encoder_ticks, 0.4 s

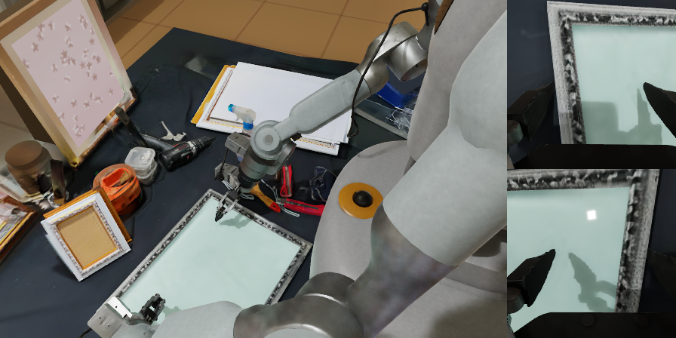R joints -40 77 -25 61 78 -22 32, 450 -12 18, 36 23 -90, -10 -96 -28, 92. L joints 36 -65 -13 -29 -14 15 39, 516 339 14, 43 -36 -83, -33 -92 23, 92. Camera 139 528 924, 25 -60 -76, -93 -38 0
1589,2922,1767,2745,2933,1800,2416,92,2455,1313,1905,1719,1890,2224,2489,92

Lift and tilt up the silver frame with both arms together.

1575,2921,1759,2803,2913,1827,2424,92,2510,1317,1886,1631,1868,2222,2487,92
